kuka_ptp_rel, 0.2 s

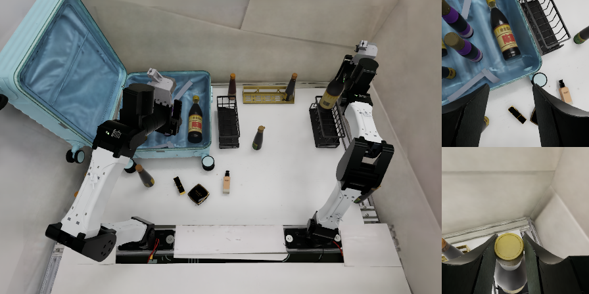R joints -15 109 94 9 0 0, 579 -461 295, 96 -25 -11, -25 -97 0, 32. L joints -23 72 93 -54 -1 -1, 307 182 344, 78 -30 -55, -36 -93 -1, 54. Camera -151 26 953, 50 0 -87, -1 -100 -1

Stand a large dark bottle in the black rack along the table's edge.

R: PTP_REL {A1 -0.01, A2 0.08, A3 -0.03, A4 -0.63, A5 -0.11, A6 0.20}
R: GRIP(47.9)
L: PTP_REL {A1 0.00, A2 -0.05, A3 -0.39, A4 0.39, A5 0.19, A6 0.11}
L: GRIP(54.3)
